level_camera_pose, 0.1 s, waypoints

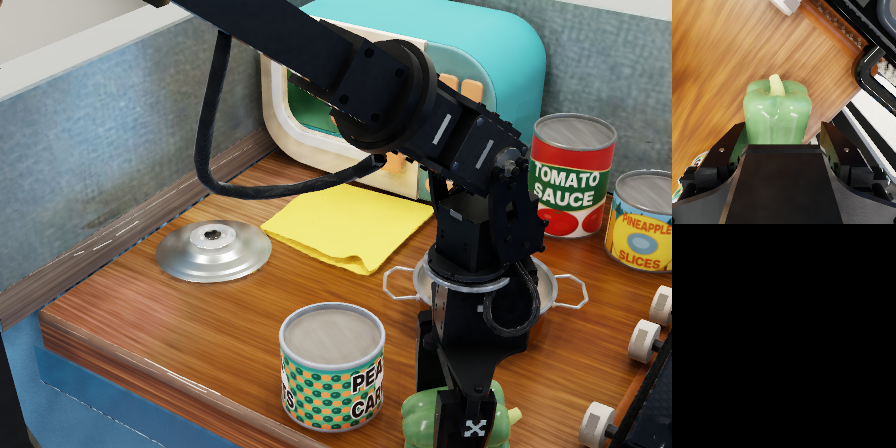R 64 364 397, -3 100 -2, 9 -2 -100, 52. Camera 402, 0 52 86, 100 0 0
R516591349497600498509498400052

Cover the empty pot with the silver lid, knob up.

R512580355501600502509501400053
